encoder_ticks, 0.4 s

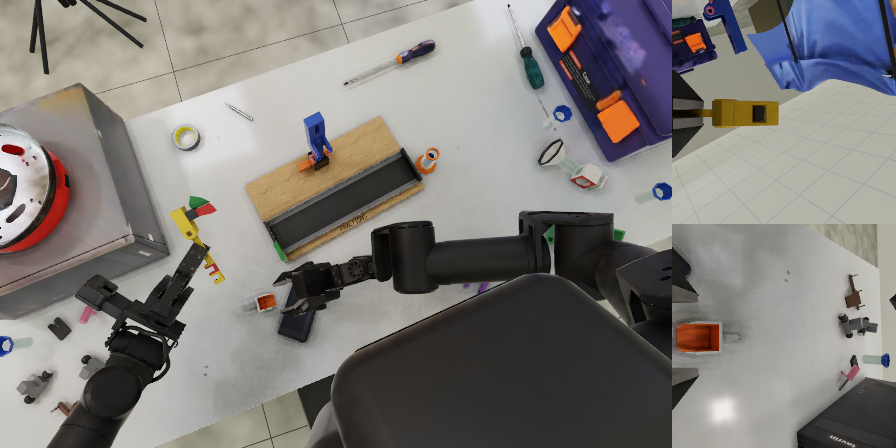R joints -17 -27 74 -104 -12 23 15, 200 151 68, 5 83 -55, 100 -7 -1, 49. L joints 23 69 -25 -104 112 2 -65, 307 235 266, 52 -80 32, -43 8 90, 6. Camera 158 49 893, 18 -7 -98, -36 -93 0
1851,1741,2891,870,1911,2313,2218,49,2308,2837,1761,864,3319,2076,1313,6

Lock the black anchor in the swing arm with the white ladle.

1848,1786,2900,945,1923,2281,2218,50,2308,2837,1761,864,3319,2076,1313,0
